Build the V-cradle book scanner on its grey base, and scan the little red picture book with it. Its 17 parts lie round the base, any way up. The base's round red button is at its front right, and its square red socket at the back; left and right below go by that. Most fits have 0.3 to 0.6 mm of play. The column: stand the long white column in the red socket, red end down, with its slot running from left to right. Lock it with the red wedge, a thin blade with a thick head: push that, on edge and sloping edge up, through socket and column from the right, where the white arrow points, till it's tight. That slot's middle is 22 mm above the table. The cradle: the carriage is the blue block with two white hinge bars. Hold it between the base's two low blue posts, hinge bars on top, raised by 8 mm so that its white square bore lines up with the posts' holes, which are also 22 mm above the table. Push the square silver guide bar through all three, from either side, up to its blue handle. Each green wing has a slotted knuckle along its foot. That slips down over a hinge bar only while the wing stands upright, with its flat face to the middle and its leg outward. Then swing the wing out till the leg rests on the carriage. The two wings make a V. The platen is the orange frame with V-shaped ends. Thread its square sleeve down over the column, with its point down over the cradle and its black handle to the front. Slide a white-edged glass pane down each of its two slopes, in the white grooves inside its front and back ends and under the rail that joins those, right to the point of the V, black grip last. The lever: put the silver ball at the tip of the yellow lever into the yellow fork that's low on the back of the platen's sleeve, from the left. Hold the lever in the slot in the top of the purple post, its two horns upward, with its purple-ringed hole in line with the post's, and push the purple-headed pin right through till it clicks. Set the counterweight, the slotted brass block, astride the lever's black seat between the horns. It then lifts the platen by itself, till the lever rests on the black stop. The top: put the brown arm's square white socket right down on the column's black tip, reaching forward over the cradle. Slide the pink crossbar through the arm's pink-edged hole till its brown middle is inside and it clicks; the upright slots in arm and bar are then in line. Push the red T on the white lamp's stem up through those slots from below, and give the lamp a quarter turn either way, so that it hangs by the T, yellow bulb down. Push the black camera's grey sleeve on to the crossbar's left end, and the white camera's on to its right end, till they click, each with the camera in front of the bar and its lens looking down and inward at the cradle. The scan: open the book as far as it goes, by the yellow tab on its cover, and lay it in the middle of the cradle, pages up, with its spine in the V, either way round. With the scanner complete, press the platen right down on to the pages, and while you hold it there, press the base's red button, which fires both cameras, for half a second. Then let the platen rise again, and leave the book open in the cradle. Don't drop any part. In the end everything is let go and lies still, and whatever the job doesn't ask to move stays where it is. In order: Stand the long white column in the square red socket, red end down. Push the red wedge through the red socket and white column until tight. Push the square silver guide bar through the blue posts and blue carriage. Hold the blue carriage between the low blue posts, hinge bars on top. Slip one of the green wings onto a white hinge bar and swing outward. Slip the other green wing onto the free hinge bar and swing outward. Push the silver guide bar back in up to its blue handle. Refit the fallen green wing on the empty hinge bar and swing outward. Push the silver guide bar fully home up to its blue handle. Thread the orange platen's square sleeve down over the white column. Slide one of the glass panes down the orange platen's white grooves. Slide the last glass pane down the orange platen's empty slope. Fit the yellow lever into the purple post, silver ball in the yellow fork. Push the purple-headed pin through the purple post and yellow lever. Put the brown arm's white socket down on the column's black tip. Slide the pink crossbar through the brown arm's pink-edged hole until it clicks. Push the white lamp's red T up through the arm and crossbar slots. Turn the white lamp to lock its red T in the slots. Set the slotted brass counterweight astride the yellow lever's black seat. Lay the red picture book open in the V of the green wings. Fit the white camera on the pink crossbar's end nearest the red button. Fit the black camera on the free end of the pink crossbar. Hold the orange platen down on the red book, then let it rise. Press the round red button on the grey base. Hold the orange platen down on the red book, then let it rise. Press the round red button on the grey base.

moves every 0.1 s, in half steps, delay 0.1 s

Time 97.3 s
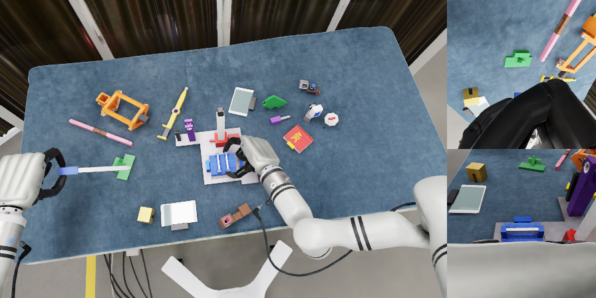C568 R506679312414550490489501599053e591617267 L416652298545583534495464593016e394572233

L558546507487498488490
L558548507486496486490
L558548507486496486490
L534530502491498491490
L534530504491500491490
